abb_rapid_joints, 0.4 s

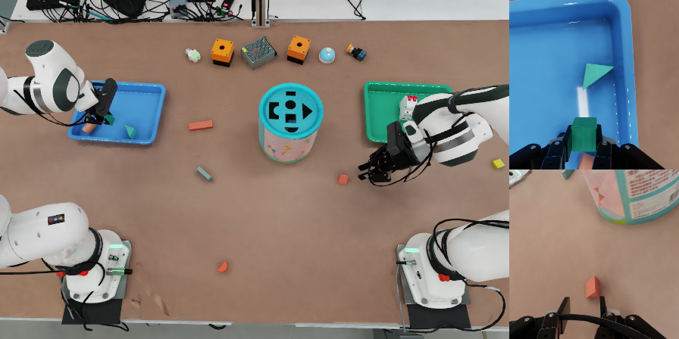R joints 22 -7 -9 -168 75 135 -123, 259 -331 74, -10 68 -72, 91 -22 -34, 38. L joints 17 6 -13 -145 2 152 102, 462 562 78, 0 0 -100, -99 17 0, 29. Camera -98 3 1024, 36 2 -93, 1 -100 -2
T_ROB_R: MoveAbsJ [22.1,-6.8,-9.1,-167.7,75.2,134.8,-123.2], vmax, fine, tool0;
T_ROB_R: g_MoveTo 38.2;
T_ROB_L: MoveAbsJ [16.6,5.9,-12.8,-145.4,1.8,151.8,102.4], vmax, fine, tool0;
T_ROB_L: g_MoveTo 29.2;

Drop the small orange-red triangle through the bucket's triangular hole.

T_ROB_R: MoveAbsJ [21.8,-2.5,-10.7,-166.7,80.7,131.5,-131.3], vmax, fine, tool0;
T_ROB_R: g_MoveTo 38.6;
T_ROB_L: MoveAbsJ [12.8,-1.8,-17.3,-146.7,-1.3,145.6,99.6], vmax, fine, tool0;
T_ROB_L: g_MoveTo 0.0;
